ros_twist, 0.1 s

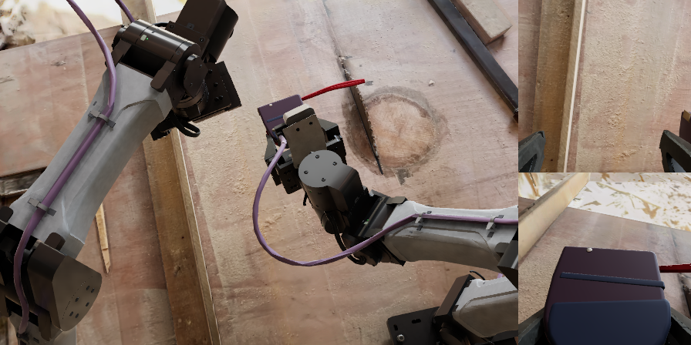R 335 -110 144, 93 14 -33, 20 -96 17, 67. L 370 35 208, 32 -4 -95, 17 -98 10, 78. Camera -33 20 895, 38 -8 -92, -21 -98 0

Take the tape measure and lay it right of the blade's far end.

right_twist: {linear: {x: 0.075, y: -0.128, z: -0.014}, angular: {x: 0.08, y: 0.04, z: 0.01}}
right_gripper: {position: 0.027}
left_twist: {linear: {x: 0.041, y: 0.028, z: -0.044}, angular: {x: 0.16, y: -0.14, z: -0.09}}
left_gripper: {position: 0.072}
